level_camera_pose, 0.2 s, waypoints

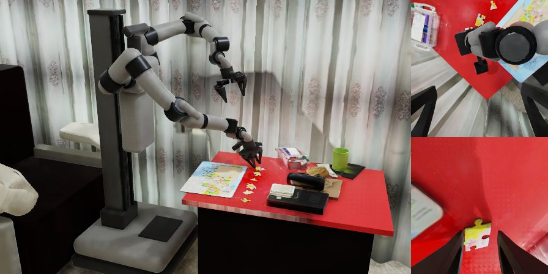R 237 809 1850, 37 93 6, 70 -33 63, 35. L 129 489 1861, 29 95 -12, -87 21 -44, 89. Camera 830, 0 34 94, 100 0 0
R559702712537593506570467563035 L532622715529595488413521456089

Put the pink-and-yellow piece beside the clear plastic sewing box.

R560702713538592506570467563036
